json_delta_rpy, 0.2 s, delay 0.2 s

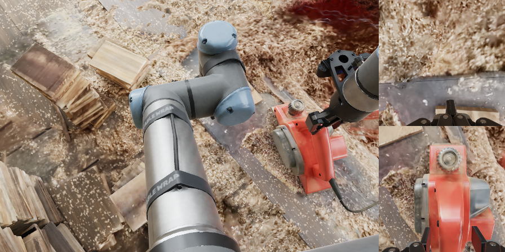R 417 -57 167, -1 0 -100, 17 -99 0, 53. L 517 185 56, -9 -5 -99, 88 46 -10, 0. Camera 194 281 811, 37 -3 -93, -9 -100 0

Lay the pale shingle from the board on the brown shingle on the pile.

{"right": {"position": {"x": 0.6, "y": -0.1, "z": 7.2}, "grip": 0.59}, "left": {"position": {"x": -0.4, "y": 0.0, "z": 0.1}}}
